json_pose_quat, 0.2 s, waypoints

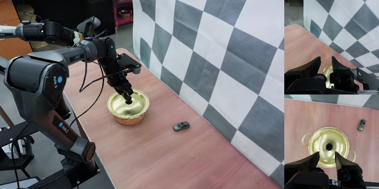R 233 -15 131, 27 2 -96, 9 -100 1, 45. L 253 128 235, 82 3 -58, 37 -78 49, 34. Camera -15 -541 645, 40 63 -67, 85 -53 0
{"right": {"position": [0.233, -0.015, 0.131], "rotation": [0.003, -0.989, -0.046, -0.139], "gripper": 0.045}, "left": {"position": [0.253, 0.128, 0.235], "rotation": [0.139, 0.836, 0.297, 0.439], "gripper": 0.034}}

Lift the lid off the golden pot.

{"right": {"position": [0.235, -0.013, 0.132], "rotation": [0.003, -0.989, -0.047, -0.139], "gripper": 0.046}, "left": {"position": [0.250, 0.125, 0.254], "rotation": [0.207, 0.788, 0.331, 0.475], "gripper": 0.035}}
